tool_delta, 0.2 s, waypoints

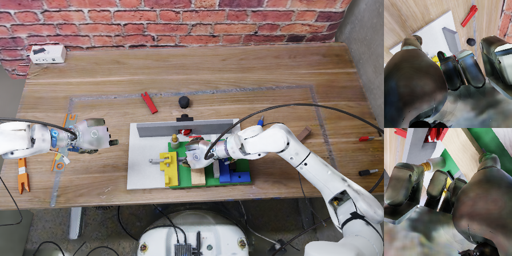R 21 1044 462, -3 97 25, 100 1 6, 52, tips 38 -130 243, 40 -194 243, 32 -140 150, 53 -143 142, 67 -149 120. L -286 916 443, -6 97 25, 89 -6 46, 40, tips -9 141 240, -8 192 238, 4 149 142, 22 154 132, 41 162 118. Camera 1123, 0 88 48, 100 0 0

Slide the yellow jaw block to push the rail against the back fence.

R507513477501496505503t500500500i500500500 L500500500500500500503t500500500i500499500r500500500
